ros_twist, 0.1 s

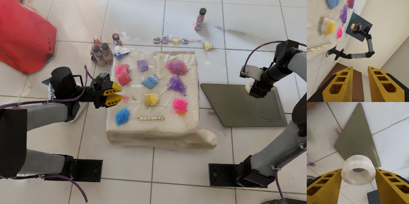R 370 -431 238, 5 1 -100, 90 -43 4, 63. L 266 136 377, 7 -100 -5, 49 -1 87, 28. Camera 47 6 962, 31 1 -95, 3 -100 0

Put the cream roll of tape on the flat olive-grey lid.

right_twist: {linear: {x: 0.007, y: -0.014, z: -0.028}, angular: {x: -0.09, y: -0.01, z: 0.00}}
right_gripper: {position: 0.022}
left_twist: {linear: {x: 0.000, y: 0.000, z: 0.000}, angular: {x: 0.00, y: 0.00, z: 0.00}}
left_gripper: {position: 0.028}
